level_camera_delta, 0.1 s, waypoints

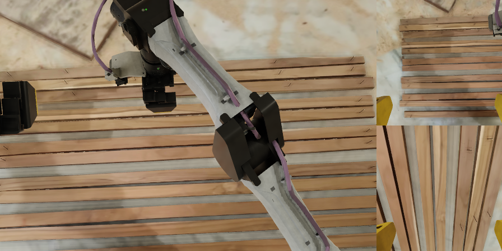R -58 764 362, -1 100 0, -7 0 100, 93. L -279 504 208, -3 89 46, 100 1 5, 94. Camera 922, 0 94 33, 100 0 0

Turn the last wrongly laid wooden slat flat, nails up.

R505501501499503498501 L500500500
